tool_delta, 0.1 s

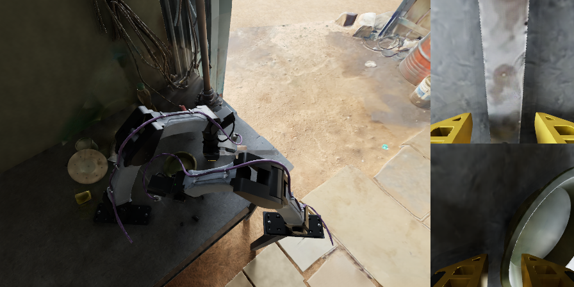R -131 813 301, -11 84 54, -21 -55 81, 22. L -7 816 431, 10 100 -1, -5 0 -100, 45. Camera 835, 0 87 50, 100 0 0

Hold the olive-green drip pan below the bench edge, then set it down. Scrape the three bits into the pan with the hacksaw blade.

R499498501501500500499 L500500500500500500499
